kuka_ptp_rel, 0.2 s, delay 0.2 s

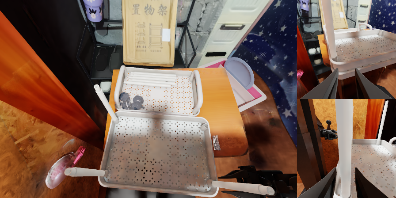R joints -23 68 104 -97 -9 6 -62, 192 -212 138, 0 100 1, 100 0 0, 31. L joints -64 -17 -7 100 -5 -4 49, 129 178 108, 91 -40 -10, -41 -91 -1, 29. Torso joints 38. Base. Camera 216 24 613, 50 -1 -86, 0 -100 1

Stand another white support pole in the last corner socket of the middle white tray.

R: PTP_REL {A1 -0.01, A2 2.15, A3 0.20, A4 2.87, A5 0.64, A6 0.71, A7 -3.10}
R: GRIP(32.5)
L: GRIP(29.8)
